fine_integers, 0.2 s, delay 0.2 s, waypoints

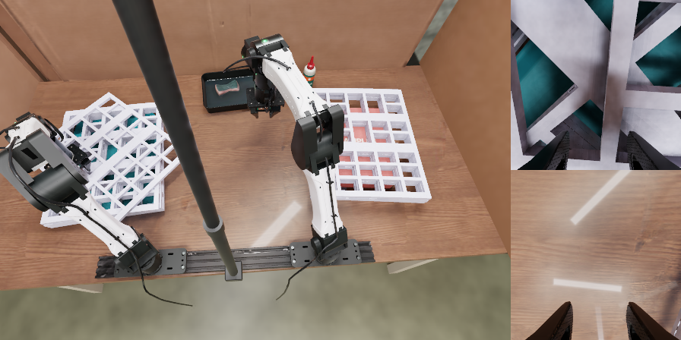R 392 -96 184, 6 0 -100, 3 -100 0, 38. L 277 488 75, 3 4 -100, 78 -62 0, 40. Camera -162 -45 873, 47 -2 -88, -5 -100 -1
39221,-9565,18405,31386,394,935,3845,27748,48846,7543,-28059,-13567,-783,4022

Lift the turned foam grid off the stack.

39034,-9053,18393,31322,552,965,3858,28211,48843,7462,-28136,-13492,-829,4038
